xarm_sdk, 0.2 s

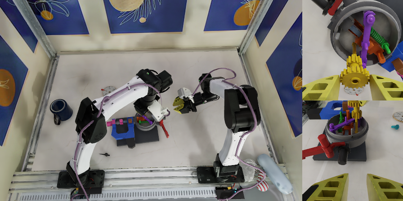R 297 -125 107, -12 90 -42, 99 13 -1, 19. L 280 20 140, 12 14 -98, -74 67 0, 33. Camera -175 -7 977, 51 0 -86, -3 -100 -1
right.set_servo_cartesian([297.2, -125.0, 107.4, -178.4, -65.3, 96.1])
right.set_gripper_position(172)
left.set_servo_cartesian([279.8, 20.3, 140.1, 179.7, 10.6, -132.0])
left.set_gripper_position(300)

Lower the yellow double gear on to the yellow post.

right.set_servo_cartesian([297.0, -124.9, 107.7, -178.3, -65.4, 96.1])
right.set_gripper_position(166)
left.set_servo_cartesian([279.8, 20.0, 131.2, 178.7, 9.7, -132.1])
left.set_gripper_position(0)
